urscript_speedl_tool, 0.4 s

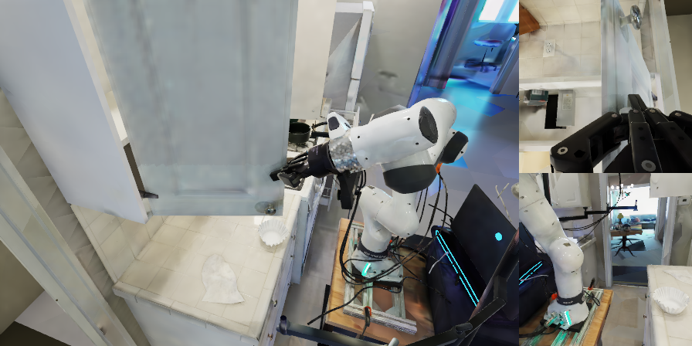R 40 422 542, -75 58 33, -40 0 -91, 0. Camera 1041, 0 61 80, 100 0 0

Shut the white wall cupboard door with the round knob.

speedl(in_tool([-0.095, -0.178, 0.135, 0.00, 0.15, 0.01]), a=5)
rq_move(255)
